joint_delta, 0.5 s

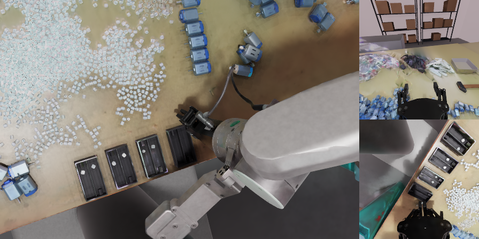R joints 89 32 -124 -128 23 56 37, 209 -110 30, 0 0 -100, 84 54 0, 3. L joints -11 16 -1 -116 -18 52 0, 570 232 254, 96 -13 -26, -14 -99 -1, 70. Camera 346 94 694, -16 -26 -95, -27 -91 30

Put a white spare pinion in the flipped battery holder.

R458470542513529557481497
